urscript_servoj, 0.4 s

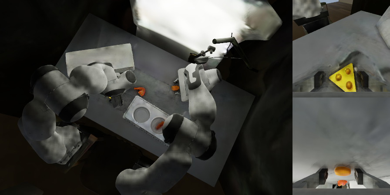R joints -11 52 11 -93 28 113 80, 572 -169 13, -40 59 -70, -83 -56 0, 52. L joints -20 27 2 -141 19 136 -126, 337 168 14, -39 38 -84, 70 71 0, 67. Camera 212 -154 1340, 16 9 -98, 48 -88 0
servoj([-0.1987, 0.9144, 0.1951, -1.6297, 0.4932, 1.9698, 1.3889]) # right
rq_move(87) # right
servoj([-0.3471, 0.4666, 0.0282, -2.4656, 0.3337, 2.3762, -2.2026]) # left
rq_move(35) # left

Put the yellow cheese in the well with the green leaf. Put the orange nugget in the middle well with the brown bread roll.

servoj([-0.2003, 0.9078, 0.1963, -1.6467, 0.5009, 1.9839, 1.3863]) # right
rq_move(107) # right
servoj([-0.3469, 0.4600, 0.0286, -2.4674, 0.3328, 2.3727, -2.2014]) # left
rq_move(68) # left
